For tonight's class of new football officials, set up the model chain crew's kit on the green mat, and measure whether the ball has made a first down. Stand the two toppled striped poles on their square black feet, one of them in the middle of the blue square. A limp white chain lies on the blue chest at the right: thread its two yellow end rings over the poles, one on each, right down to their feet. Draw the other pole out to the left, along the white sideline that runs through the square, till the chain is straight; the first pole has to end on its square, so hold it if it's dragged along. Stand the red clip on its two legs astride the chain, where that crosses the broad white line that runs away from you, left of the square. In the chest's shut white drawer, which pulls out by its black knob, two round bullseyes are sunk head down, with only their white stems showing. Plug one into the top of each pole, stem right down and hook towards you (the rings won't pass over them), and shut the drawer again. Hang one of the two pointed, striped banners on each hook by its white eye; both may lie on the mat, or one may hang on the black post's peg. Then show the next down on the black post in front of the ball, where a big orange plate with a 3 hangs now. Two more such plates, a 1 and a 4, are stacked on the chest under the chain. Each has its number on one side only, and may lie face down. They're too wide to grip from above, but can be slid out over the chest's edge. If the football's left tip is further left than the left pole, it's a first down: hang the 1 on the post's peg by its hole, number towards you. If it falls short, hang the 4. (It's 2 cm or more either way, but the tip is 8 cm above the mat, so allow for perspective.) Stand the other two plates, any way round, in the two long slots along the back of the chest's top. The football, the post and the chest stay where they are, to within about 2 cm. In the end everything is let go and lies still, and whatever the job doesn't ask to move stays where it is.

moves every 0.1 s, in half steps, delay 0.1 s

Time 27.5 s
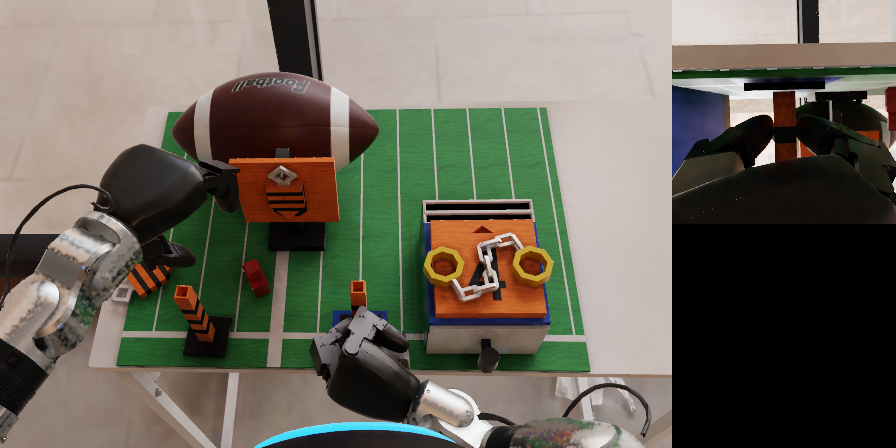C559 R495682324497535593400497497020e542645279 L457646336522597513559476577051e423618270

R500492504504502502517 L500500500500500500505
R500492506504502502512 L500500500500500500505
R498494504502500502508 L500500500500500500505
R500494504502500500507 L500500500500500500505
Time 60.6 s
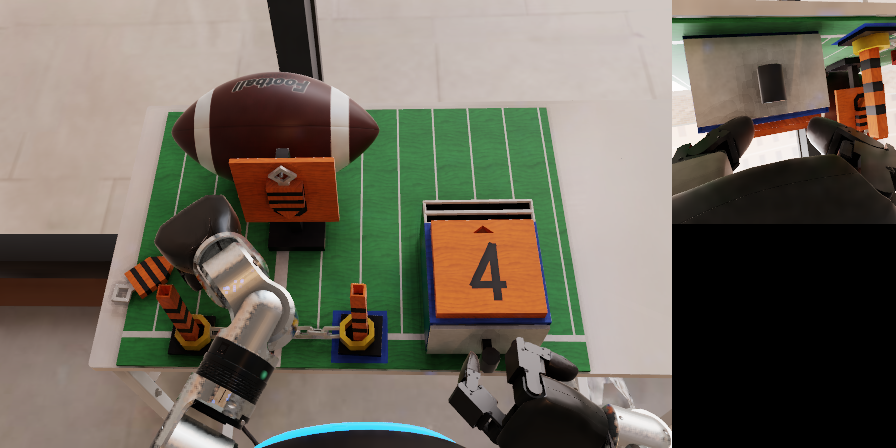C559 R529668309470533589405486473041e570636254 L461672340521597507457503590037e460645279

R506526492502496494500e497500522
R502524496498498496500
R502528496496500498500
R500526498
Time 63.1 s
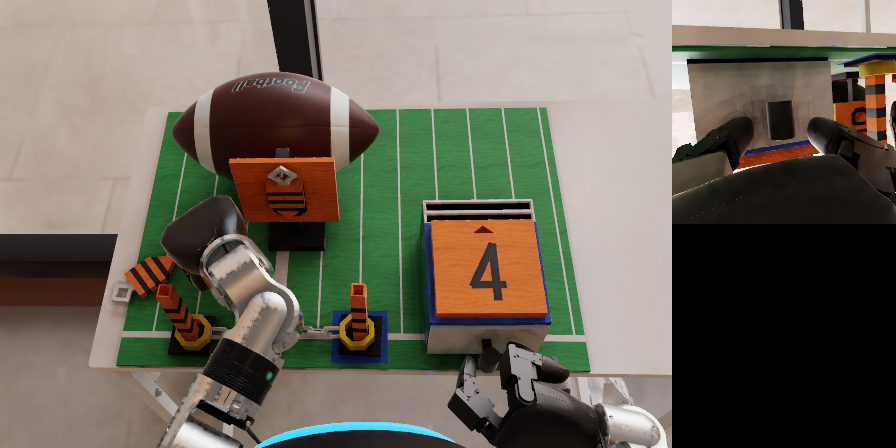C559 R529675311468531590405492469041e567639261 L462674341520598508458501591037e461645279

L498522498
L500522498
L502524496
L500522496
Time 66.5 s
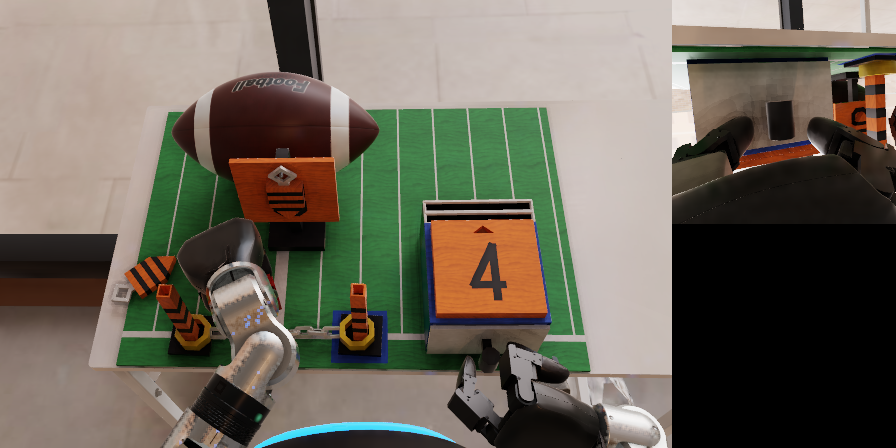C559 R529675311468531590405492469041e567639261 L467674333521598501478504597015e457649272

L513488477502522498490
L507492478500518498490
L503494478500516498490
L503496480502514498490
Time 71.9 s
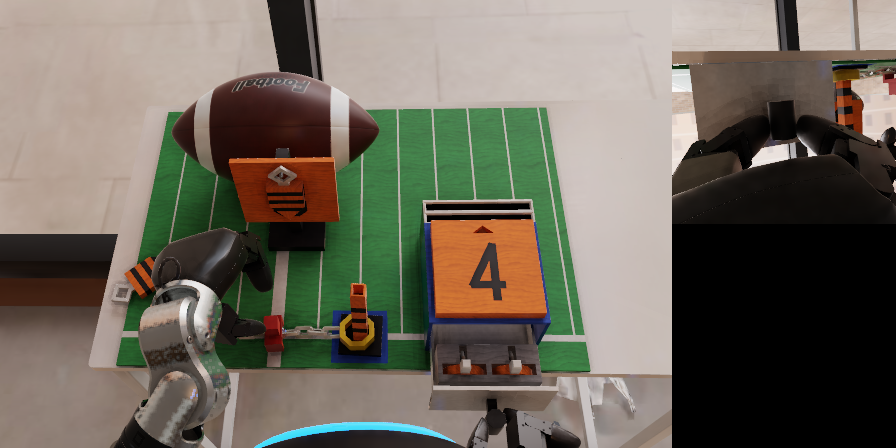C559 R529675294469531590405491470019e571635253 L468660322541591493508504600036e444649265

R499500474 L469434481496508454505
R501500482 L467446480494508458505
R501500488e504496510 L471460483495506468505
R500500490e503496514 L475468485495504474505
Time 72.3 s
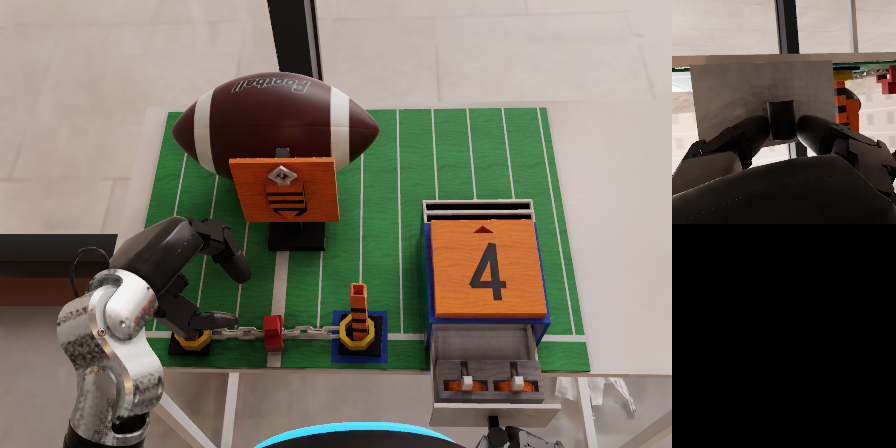C559 R529675291469531590405491471019e571635251 L464650319562577488514504599036e440647264

R500500490 L477478487495502478505
R500500492 L479482487495502480505
R500500494 L480486489497502484505
L484486491497502486505
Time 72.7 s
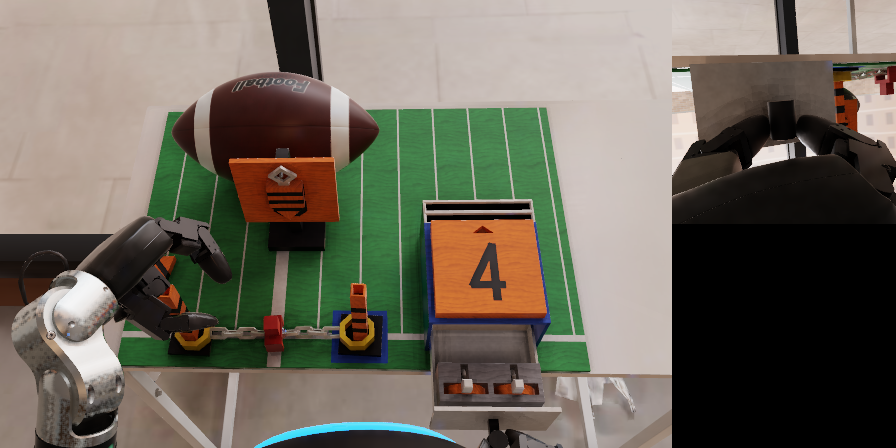C559 R529675290469531590405491471019e571635253 L460646317571568485516504599036e439647263

L488490493498500490505
L488492493498500492505
Re501498516 L488490491498500490505
Re499498516 L488490489497502488505
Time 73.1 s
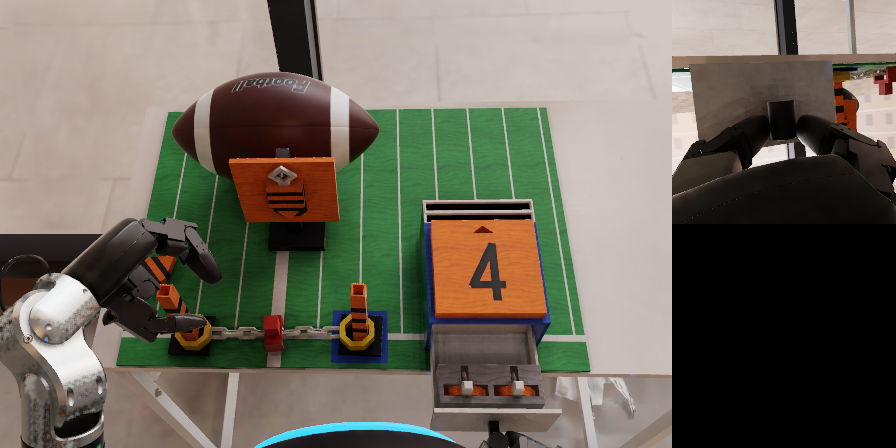C559 R529675290469531590405491470019e571635253 L459644316575565485516504599036e438647262

L490494494496500492505
L494498496498500496505
L496500498498500498505
L498500498498500498505
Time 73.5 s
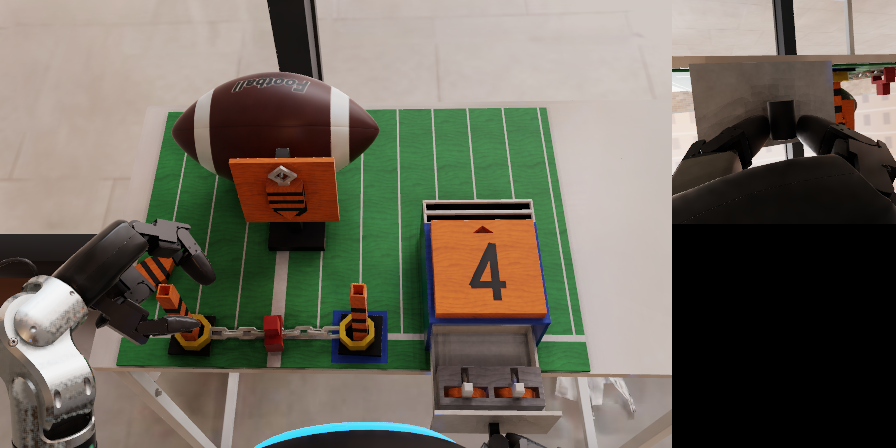C559 R529675289468531590405491469019e571634254 L458643315578561484517504598036e438646262

L498500498498502500505
L498500498500502500505
L498500500500500500505
L500498500500500500505
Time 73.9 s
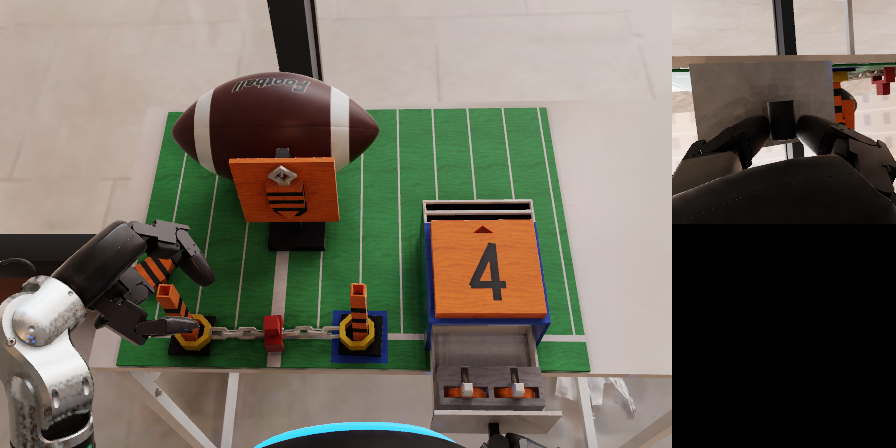C559 R529675289468531590405491470019e571634254 L458643315578561483517505598036e438646262

L500500500500500500505
L500500500500500500505
R500500502500500500525 L500500500500500500505
R500500502500500500525 L500500500500500500505
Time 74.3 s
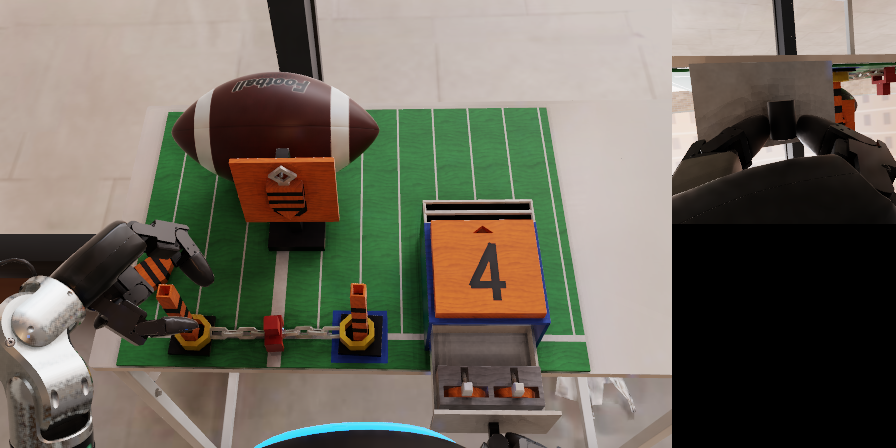C559 R529675289468531590405491470019e571634255 L457643315578561483517505598036e438646262

R500500500500498500521 L500500500500500500505
R500502498498500500513 L500500500500500500505
R502502498498500500509 L500500500500500500505
R502502498498500500507 L500500500500500500505
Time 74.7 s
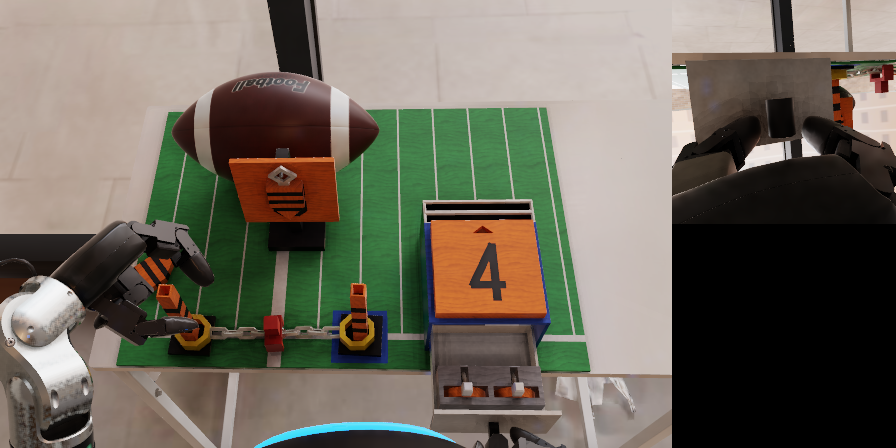C559 R529674289467530590405491468031e571634255 L457643315578561483517505598036e438646262

R502502498498500500506 L500500500500500500505
R502502500498500500505 L500500500500500500505
R502502500500500500505 L500500500500500500505
R500476502498502500505 L500500500500500500505
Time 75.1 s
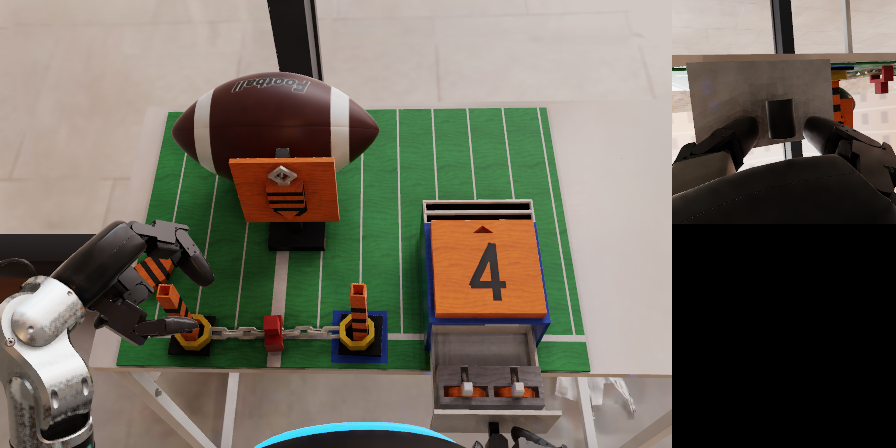C559 R529674289467530589406491468034e572634255 L457643315578561483517505598036e438646262

R498452504498502502500 L500500500500500500505
R483436517492504510500 L500500500500500500505
R467436529487506517500 L500500500500500500505
R452452544477510517500 L500500500500500500505
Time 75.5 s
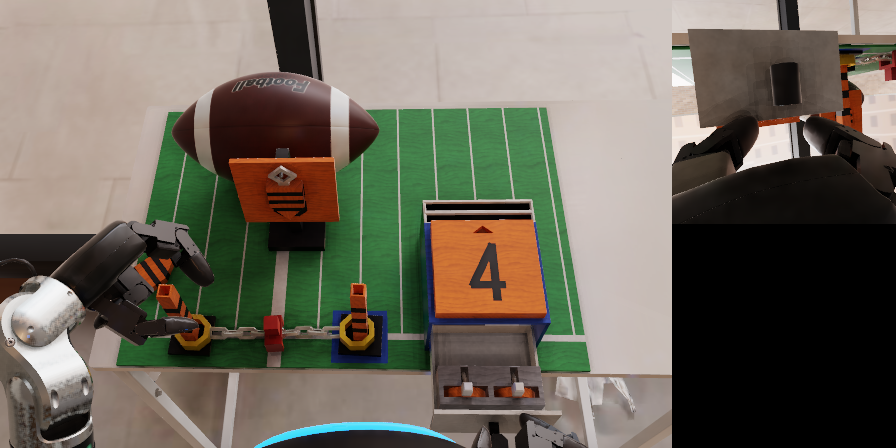C559 R529667292471533590404489473035e574629256 L457643315578561483517505598036e438646262

R442468549471512517500 L500500500500500500505
R450484538475508511500 L500500500500500500505
R448498536472508505500 L500500500500500500505
R442508541466508500500 L500500500500500500505
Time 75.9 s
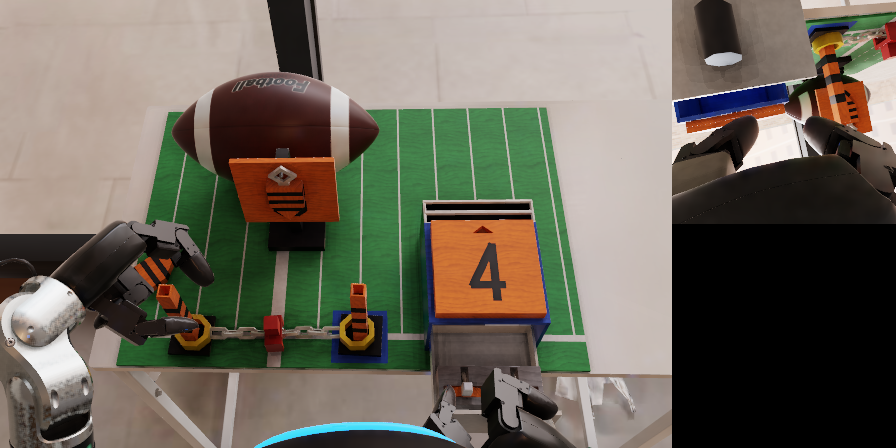C559 R521662299473543586404478481035e574626261 L457643315578561483517505598036e438646262

R448506534472506501500 L500500500500500500505
R455510526470506497500 L500500500500500500505
R457510526466508492500 L500500500500500500505
R457504528458504490500 L500500500500500500505
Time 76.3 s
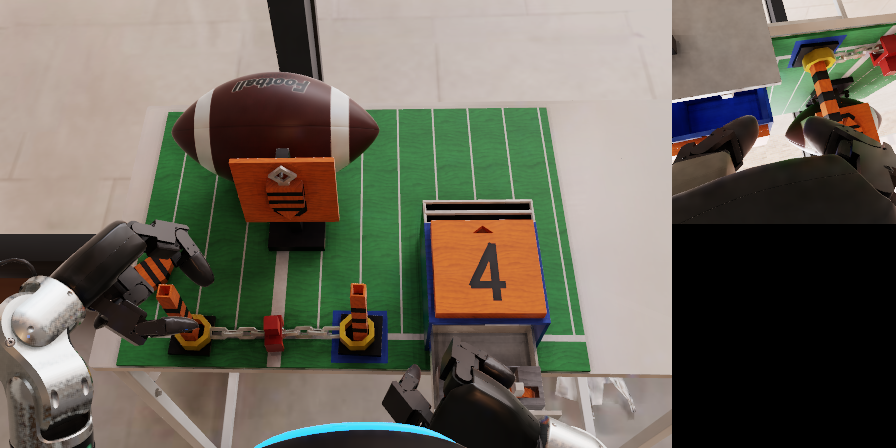C559 R513664305478559578403478490035e572628266 L457643315578561483517505598036e438646262

R467502523457504488500 L500500500500500500505
R481500517455502488500 L500500500500500500505
R487498515454500490500 L500500500500500500505
R495496516454498490500 L500500500500500500505
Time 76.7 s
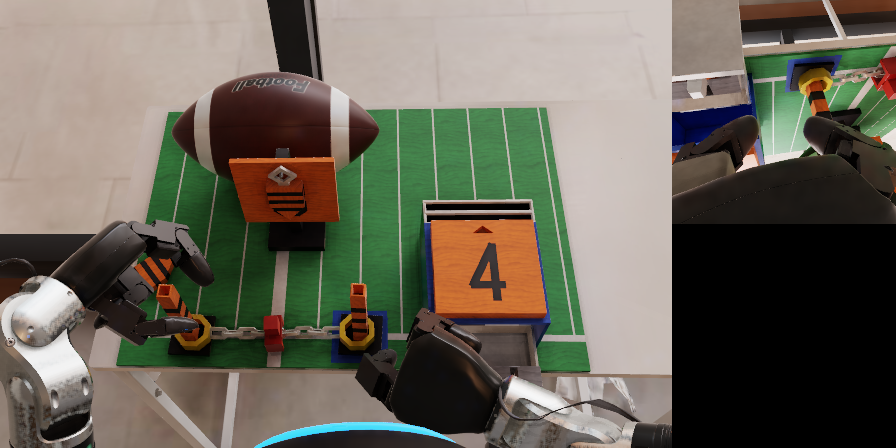C559 R508665309486579560401484498035e570625273 L457643315578561483517505598036e438646262

R501494516454498490500 L500500500500500500505
R511494515456498490500 L500500500500500500505
R519492515456496490500 L500500500500500500505
R532494499456496490500 L500500500500500500505
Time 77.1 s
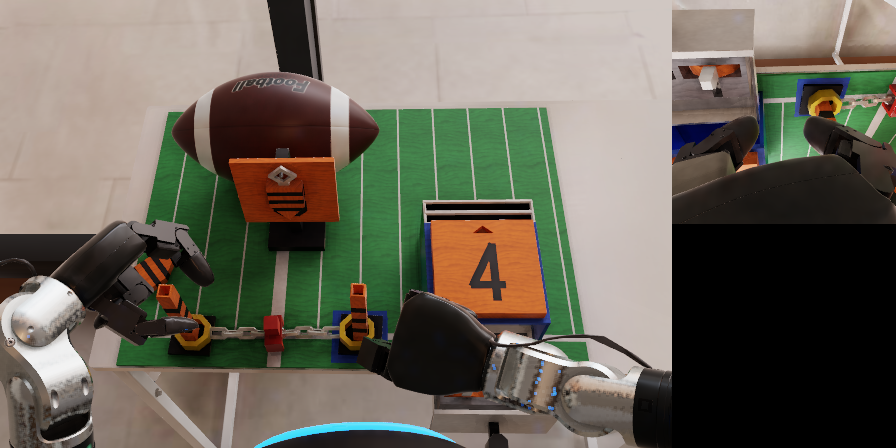C559 R510666310493593535400492500035e570619278 L457643315578561483517505598036e438646262

R541494488456496490500 L500500500500500500505
R543500478464498494500 L500500500500500500505
R535502478474500497500 L500500500500500500505
R529504481482500499500 L500500500500500500505
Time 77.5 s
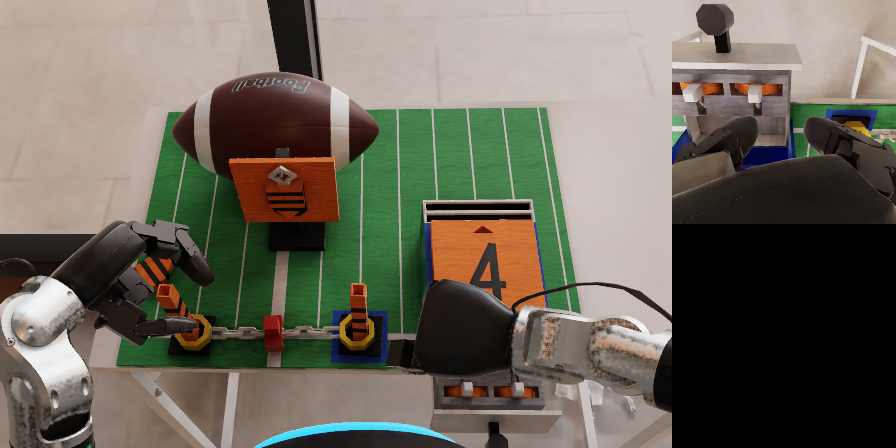C559 R517667308499599513400499499035e571614278 L457643315578561483517505598036e438646262

R519500489488500499500 L500500500500500500505
R512504495494500502500 L500500500500500500505
R506508500498502502500 L500500500500500500505
R506508504 L500500500500500500505
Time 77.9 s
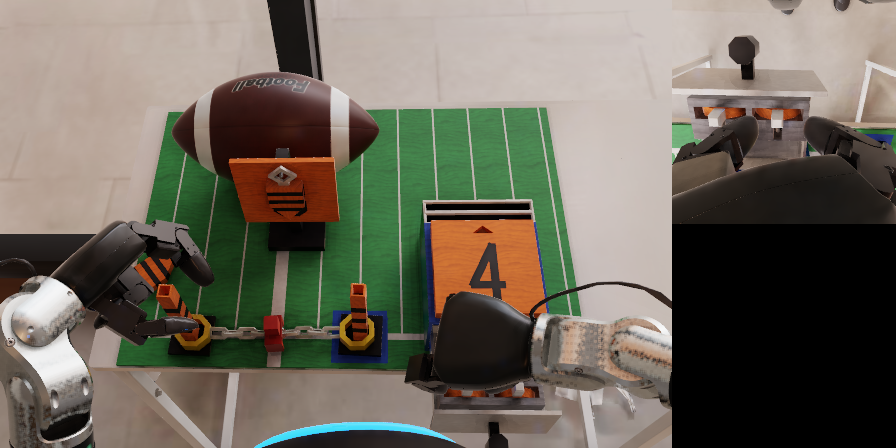C559 R521669303500600501400500499035e572613276 L457643315578561483517505598036e438646262

R506508508502500500500 L500500500500500500505
R504506508 L500500500500500500505
R500506508 L500500500500500500505
R498508510 L500500500500500500505
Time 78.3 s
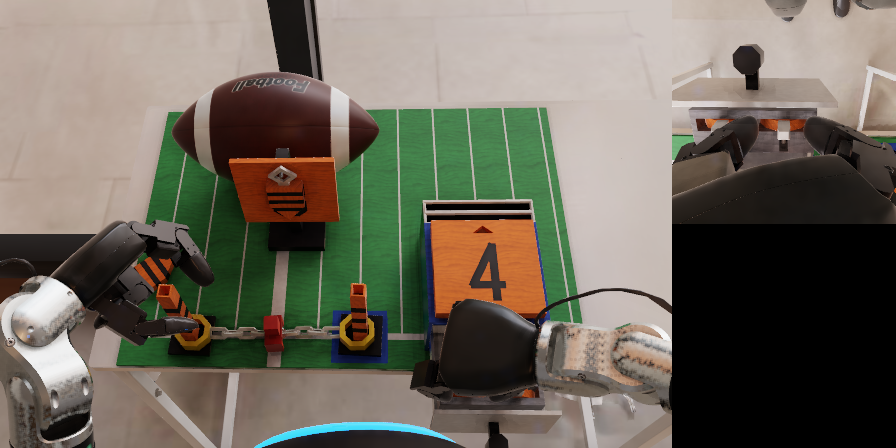C559 R523671302500600499400500500035e572614276 L457643315578561483517505598036e438646262

R495504512 L500500500500500500505
R497500514 L500500500500500500505
R497494514 L500500500500500500505
R495492514 L500500500500500500505
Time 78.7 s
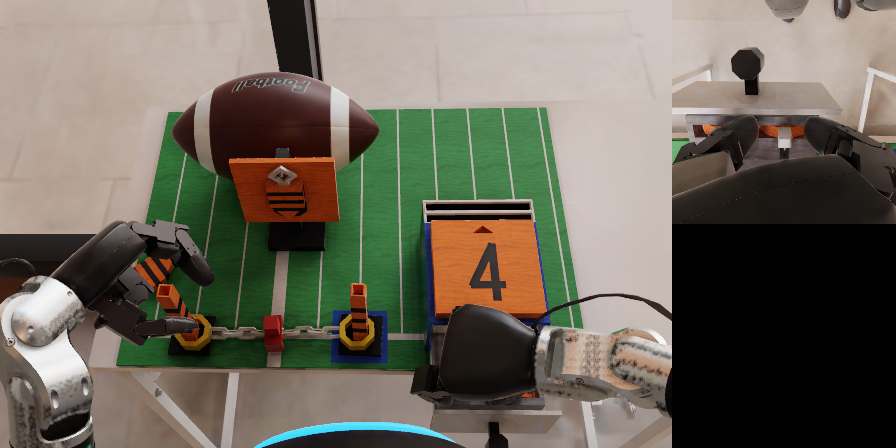C559 R523673302500600499400500500035e572615276 L457643315578561483517505598036e438646262

R495492512 L500500500500500500505
R495492512 L500500500500500500505
R495492512 L500500500500500500505
R498492510 L500500500500500500505
R498496508 L500500500500500500505
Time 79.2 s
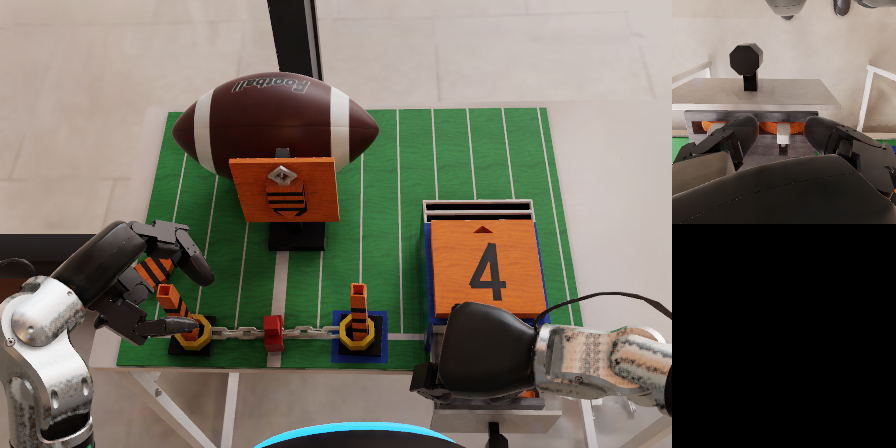C559 R522673303500600500400500500035e572615276 L457643315578561483517505598036e438646262

R498498504 L500500500500500500505
L500500500500500500505
L500500500500500500505
L500500500500500500505
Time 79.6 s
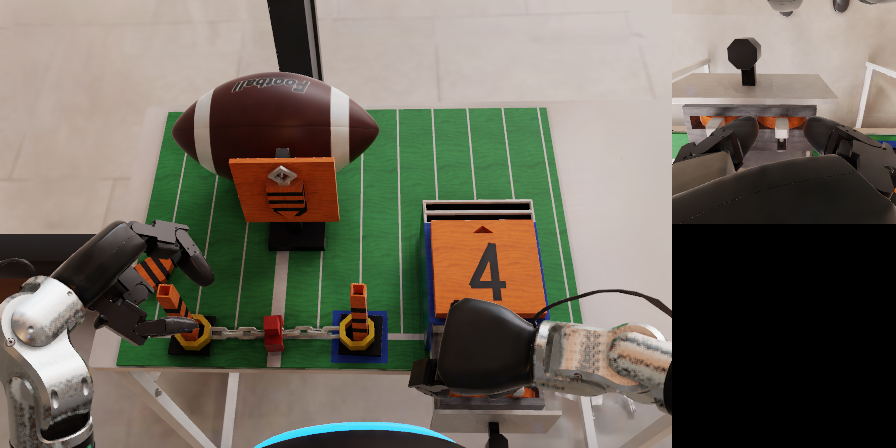C559 R522673304500600501400500500035e572615277 L457643315578561483517505598036e438646262

L500500500500500500505
R500500500498500500464 L500500500500500500505
R500500498498500500464 L500500500500500500505
R500500498498500500475 L500500500500500500505
R502500500500500500493 L500500500500500500505
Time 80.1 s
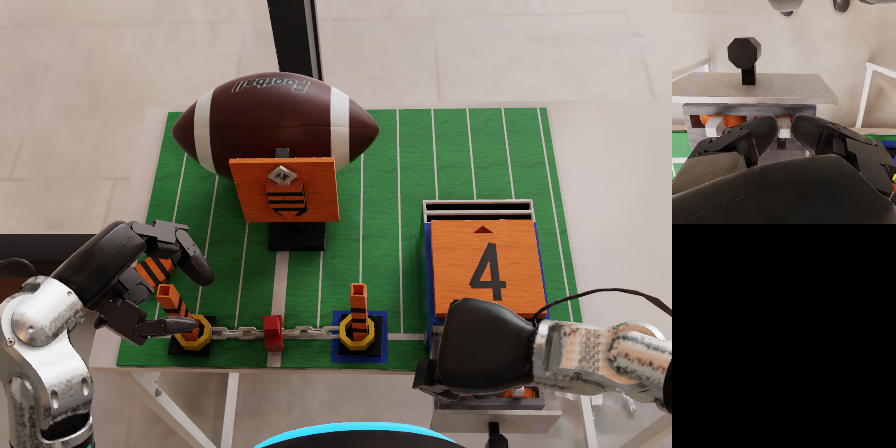C559 R522673304500600501400500500009e571615277 L457643315578561483517505598036e438646262

R502500500500500500495 L500500500500500500505
R502500500500500500495 L500500500500500500505
R502500500500502500495 L500500500500500500505
L522480505508502492505
L546462510515506487505
L554454510517508485505
R498488498 L558452511517508485505
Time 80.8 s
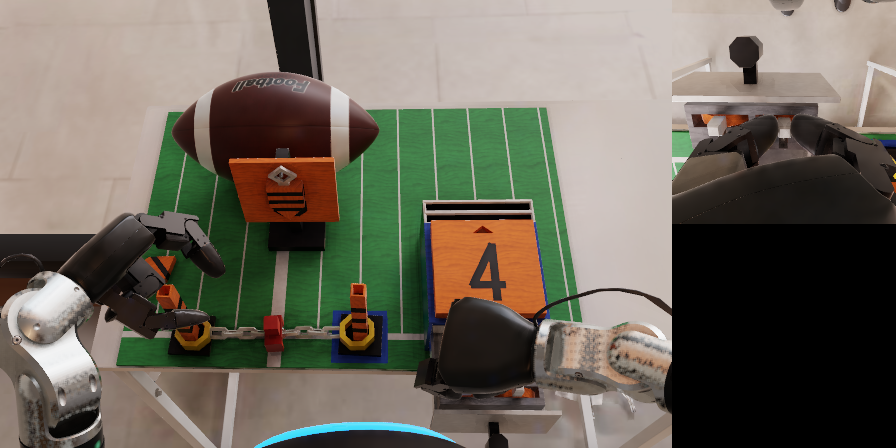C559 R522673304500600501400500500009e572614277 L462639316581557485520499598036e440647264

R500476498 L560450511517506485505
R498470498 L558454509517506485505
R498458500 L566448509519506485505
R498448500 L576440511521508481505
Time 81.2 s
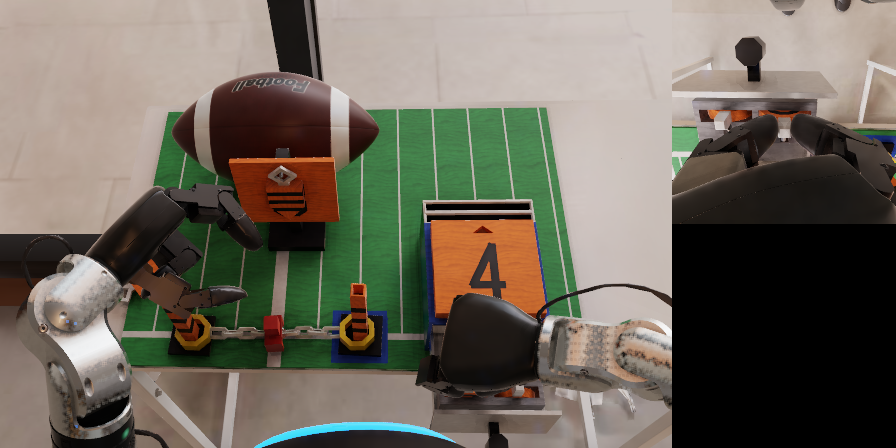C559 R523669304501600502400501500009e572612276 L472631318585550487523486596036e445647270

R496438502 L580436512521508481505
R492436502494500502495 L574442509517506483505
R480450505484504503495 L554458506513504489505
R472466509476506503495 L540472504508504492505
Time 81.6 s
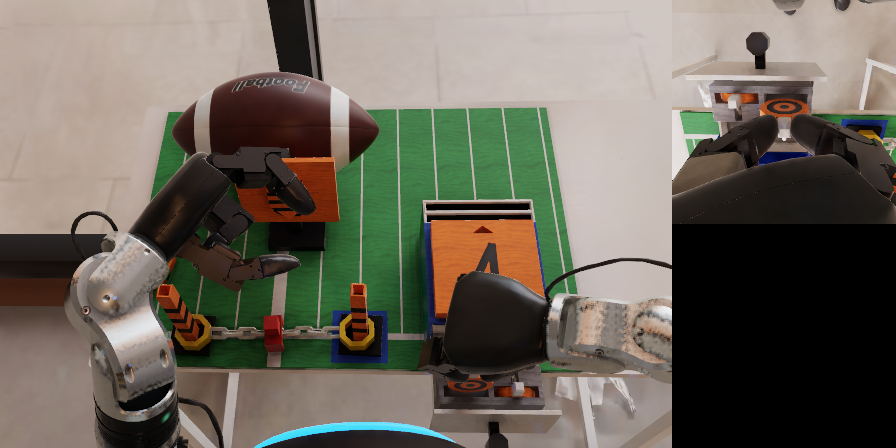C559 R522659305501600501400501501009e573607275 L484620320590542489525472593036e452645276

R463486514464510504495 L522488501504502496505
R459494518458512504495 L514494501502502500505
R457496516454514506495 L508498500502500500505
R459494512454514508495 L506498500502500500505
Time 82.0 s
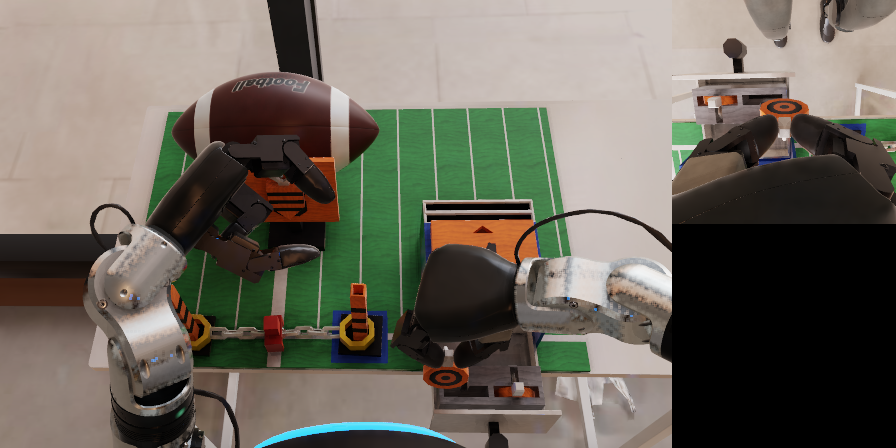C559 R517656307499599484400500504009e570609280 L487617320591539489524469592036e454645278

R464488508453514510495 L506498500502500500505
R468482509453514510495 L506500498500502502505
R474478507454514508495 L504500498500502502505
R480476507454514508495 L502498498500500500505
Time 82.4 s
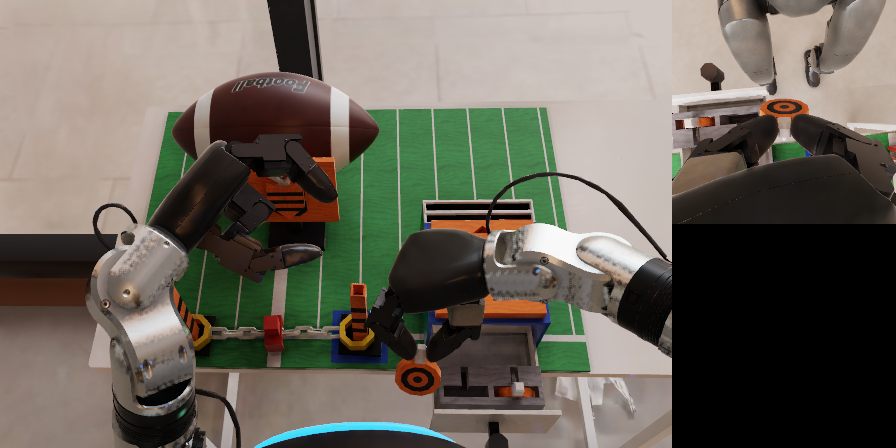C559 R510655308493589455401499512009e563612287 L488617321591540489525469592036e454645278

R486474505454514508495e481518513 L502498500500500500505
R488470505453514510495 L502498500500500500505
R490468506455516510495 L502500500500500500505
R492466506455516510495 L500502500500500500505
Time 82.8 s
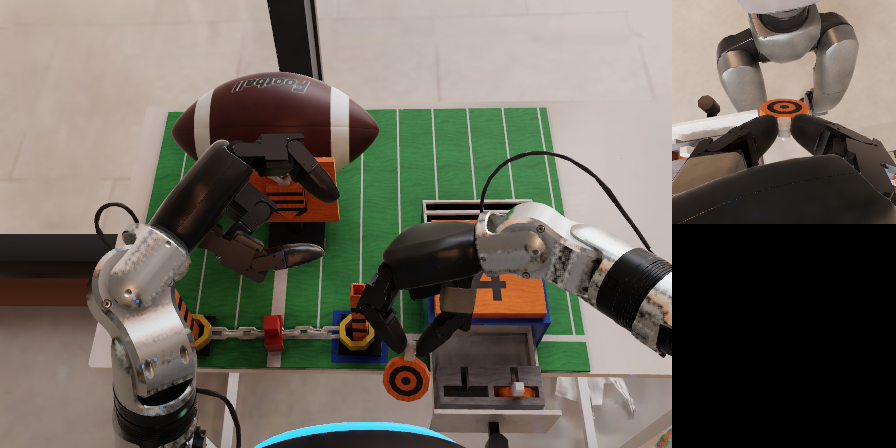C559 R507652308487573433402501520009e560615290 L488617320591540489525469592036e454644279

R494470504455516510495 L500502500500500500505
R494470504455516512495 L500500500500500500505
R494470504455514512495 L500500500500500500505
R494470504453514512495 L500502500500500500505
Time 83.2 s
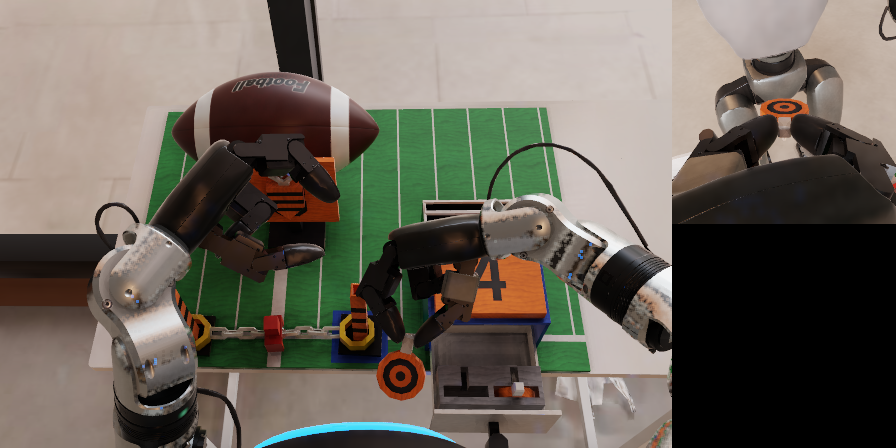C559 R507648308478553418404503528008e559616290 L488617320591540489525469592036e454644279

R492470504453514514495 L498502500500500500505
R492470504455514514495 L500500500500500500505
R490472506455514516495 L498500500500500500505
R488472507455512516495 L498500500500500500505
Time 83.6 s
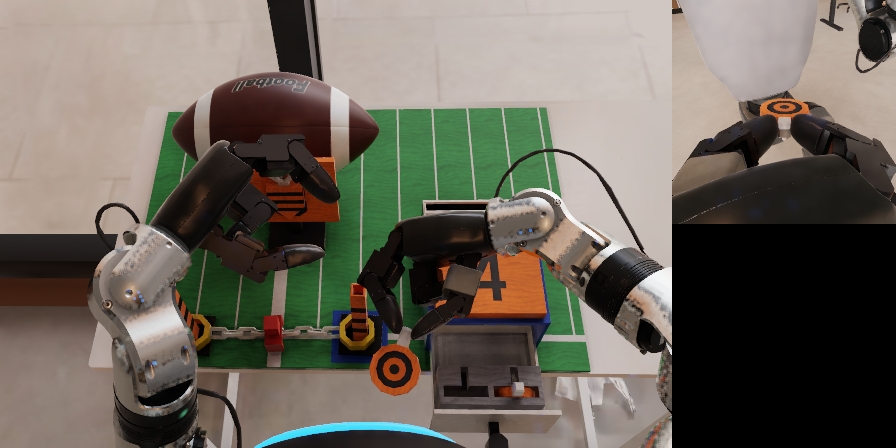C559 R506645309468527409406506534008e557618291 L488617320591540489525469592036e454644279

R488472509455512516495 L498500500500500500505
R489472512455512514495 L500500502500500500505
R491474512453510514495 L500500500500500500505
R491474512453510514495 L500500500500500500505
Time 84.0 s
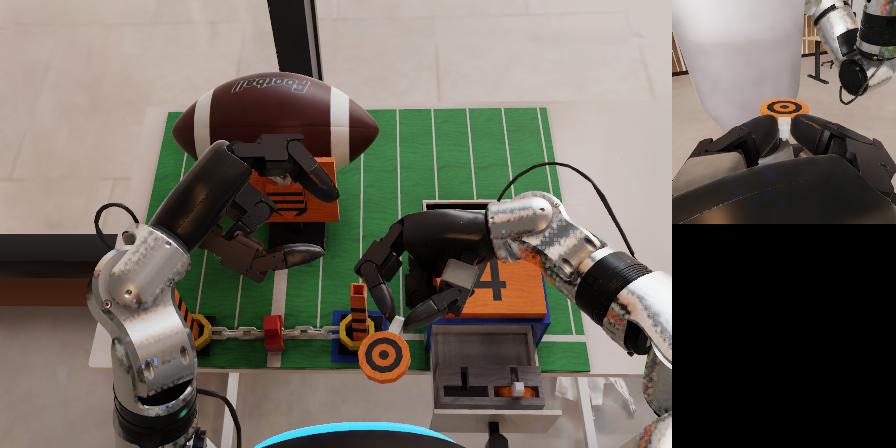C559 R505642310462504408408508539008e556620291 L488617320591540489525469592036e454644279

R493474512453510514495 L500500500500500500505
R493472512453508514495 L500500500500500500505
R495472514453508514495 L500500500500500500505
R497472516453508514495 L500500500500500500505
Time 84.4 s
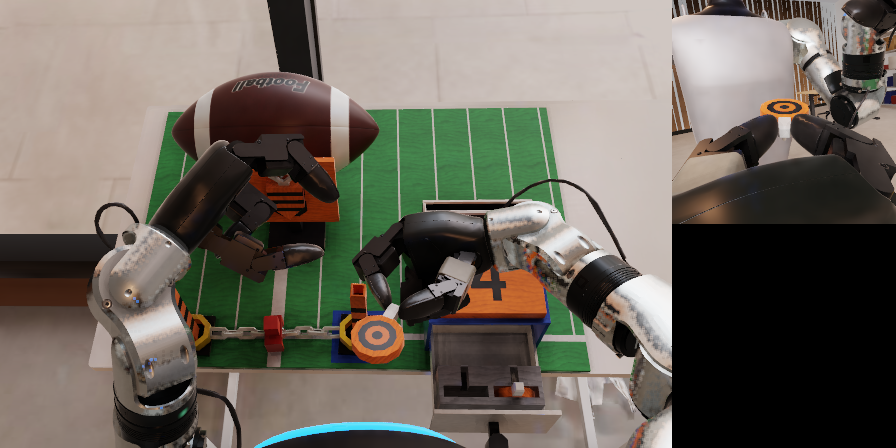C559 R503638311457473414410514541008e554622291 L488617321591540489525469592036e454644279

R499472516453508514495 L500500500500500500505
R497472516453506516495 L500500500500500500505
R499472516453506516495 L500500500500500500505
R499472518453506516495 L500500500500500500505
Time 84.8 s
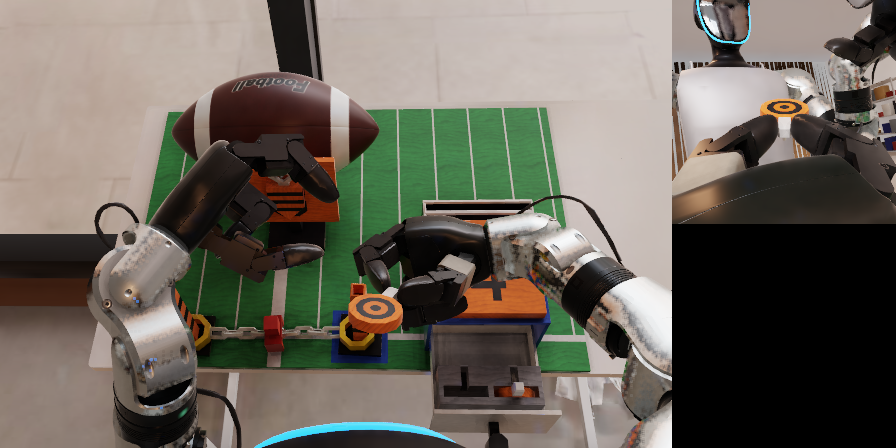C559 R503635313456451425410519540008e553623291 L488617321591540489525469592036e454644279

R501474518453506516495 L500500500500500500505
R499476520453506516495e494516496 L500500500500500500505
R499482514469504511495e496514496 L500500500500500500505
R497482514473504511495 L500500500500500500505
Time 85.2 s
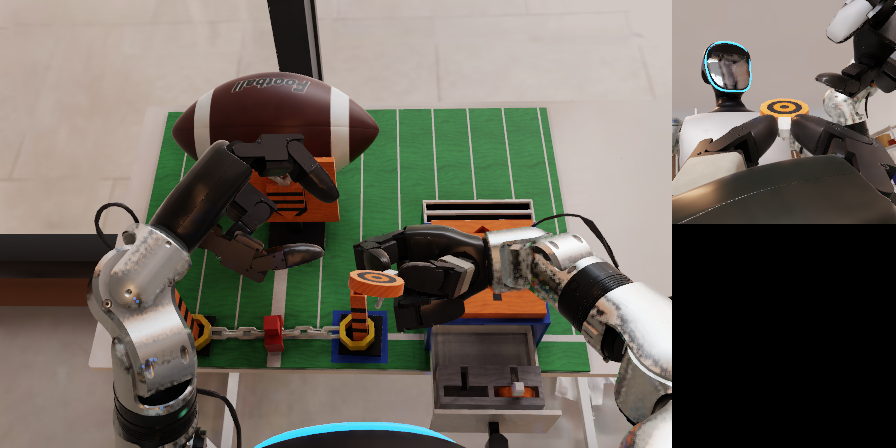C559 R503632316458427445410523538008e553625291 L488617321591540489525469592036e454644279

R497484512474502509495 L500500500500500500505
R497486512471502511495 L500500500500500500505
R497484514467502513495 L500500500500500500505
R497484514463502514495 L500500500500500500505
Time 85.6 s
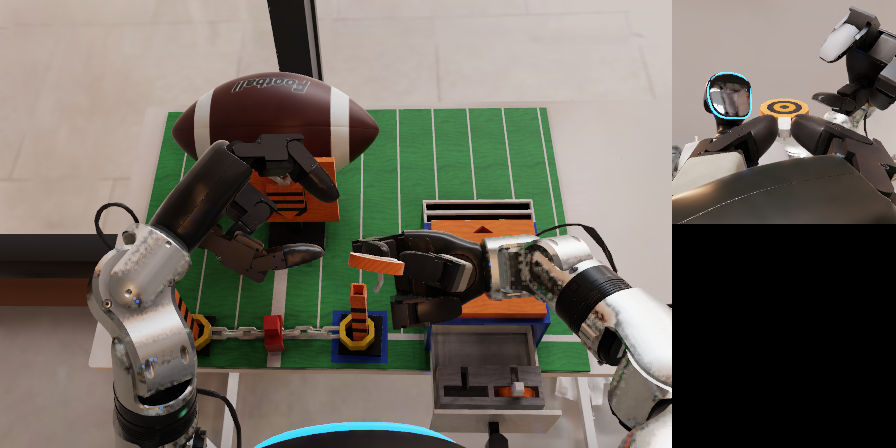C559 R503630318461418458410525536008e552627290 L488617321591540489525469592036e454644279

R498488510473502511495 L500500500500500500505
R498490508482500509495e494516494 L500500500500500500505
R498490506486500507495e494518494 L500500500500500500505
R498492504490500506495 L500500500500500500505
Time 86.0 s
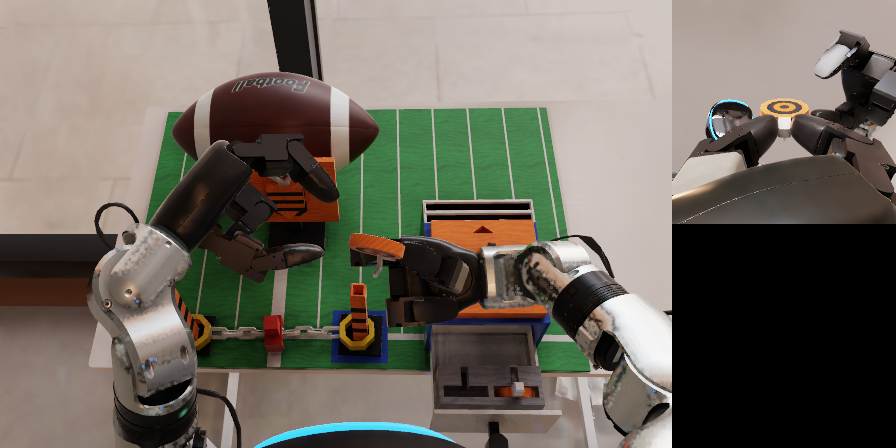C559 R503629319465411472409526533008e552628290 L488617321591540489525469592036e454644279

R500490504 L500500500500500500505
R498494500 L500500500500500500505
R498494498 L500500500500500500505
R498496498 L500500500500500500505
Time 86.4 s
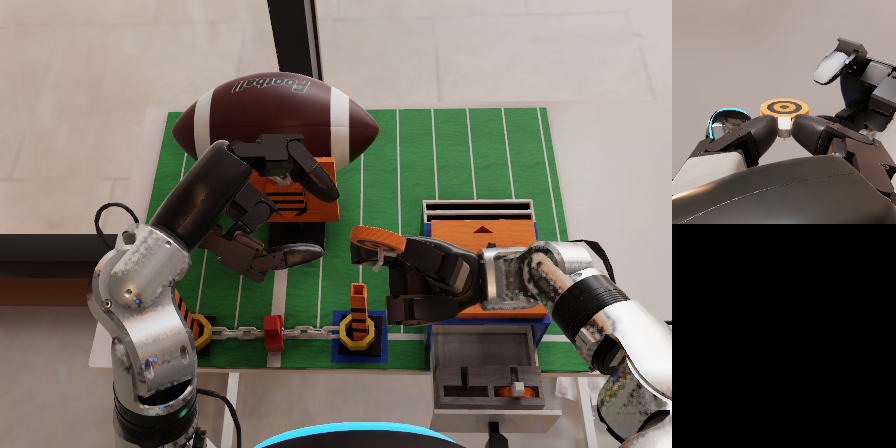C559 R503629320465410475409526533008e552630289 L488617321591540489525469592036e454644279

R496496498 L500500500500500500505
L500500500500500500505
L500500500500500500505
L500500500500500500505
L500500500500500500505
L510504496500500500505
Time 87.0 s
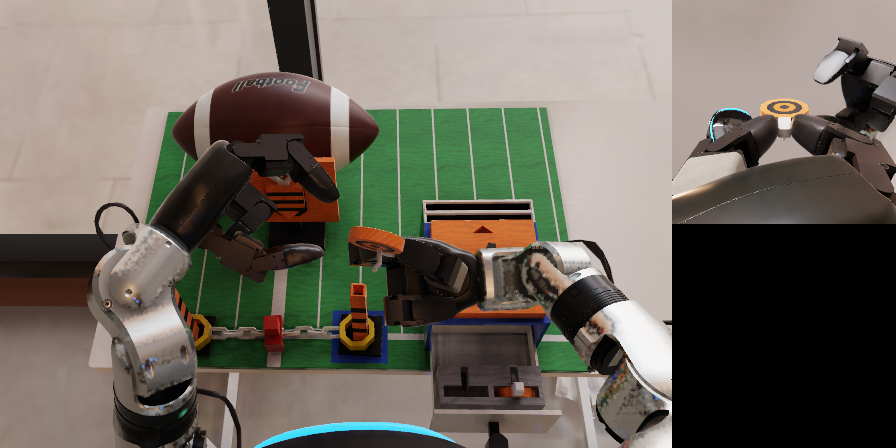C559 R503629320466409475409525532008e552630289 L488617321591540489525469592036e455645279

L520508491500500500505
L529512489500500500505
L528512491500500500505
L522510495500500500505
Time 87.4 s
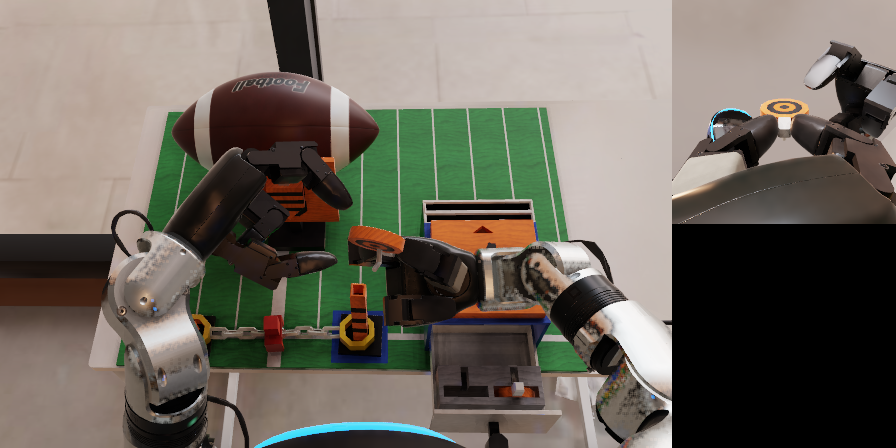C559 R503629320466409475409525532008e552630289 L491618319591540489525469592036e456646278

L518508497500500500505
L516508497500500500505
L518508497500500500505
L514506497500500502505
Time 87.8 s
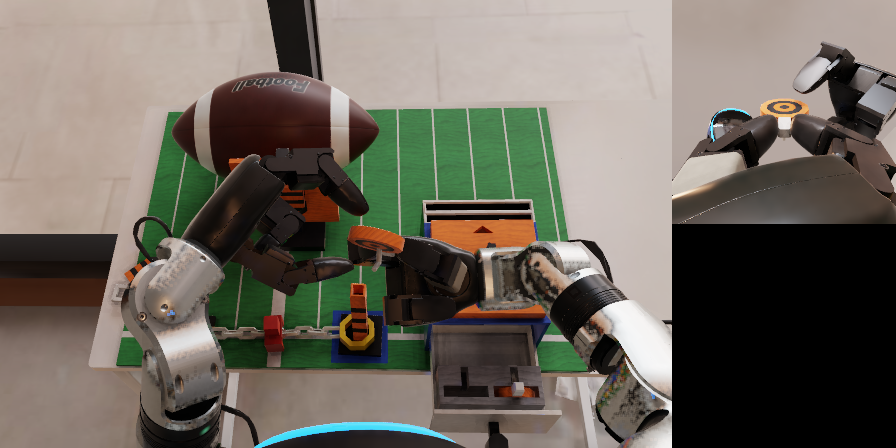C559 R503629320466409475409525532008e552630289 L494620319591539489525469592036e458646277

L512506499500500502505
L510506498500498500505
L508504498500498500505
L506502498500500500505
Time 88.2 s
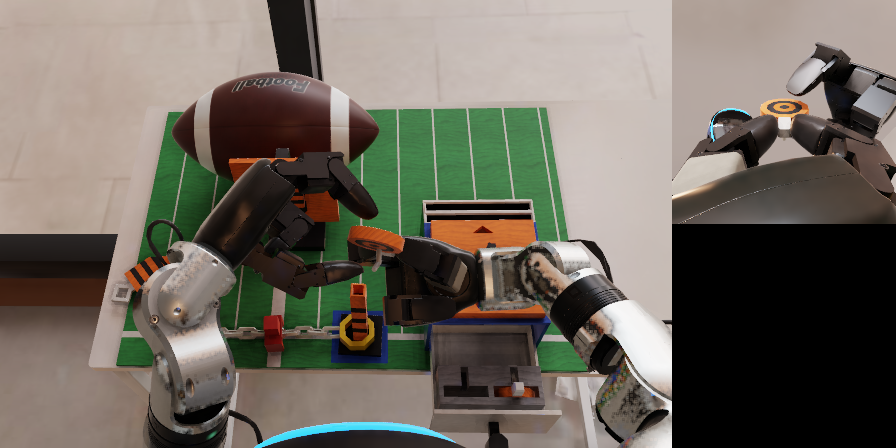C559 R503629320466409475409525532008e552630289 L496621319591540489525469592036e459647276

L504500498500500500505
L502500500500500500505
L502500500500500500505
L502500500500500500462
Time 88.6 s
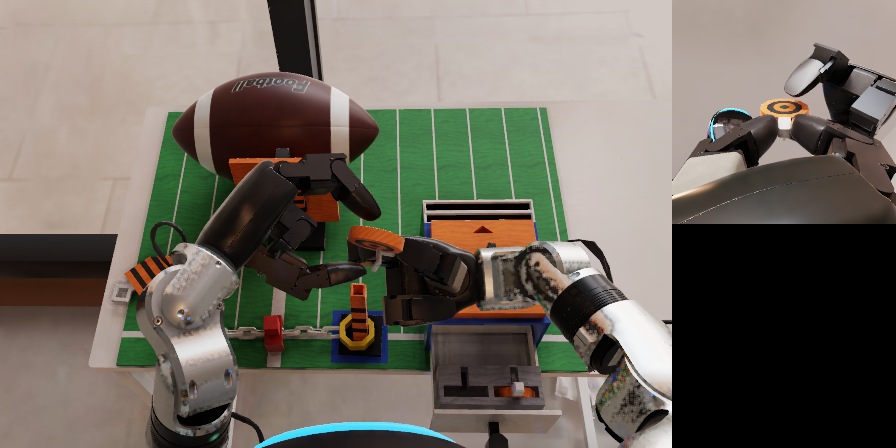C559 R503628320466409475409525532008e552630289 L497621318591540489525469592036e459647276

L502500500500500500462
L500500500500500500473
L500500500500500500492
L500500500500500500494
